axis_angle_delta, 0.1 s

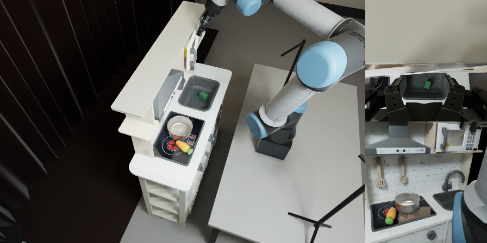R 459 -134 384, 37 0 -93, 1 -100 0, 56. Camera 180 884 1077, 20 -58 -79, -94 -34 1

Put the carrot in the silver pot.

position: 0.5 0.4 0.1; gripper: 5.6
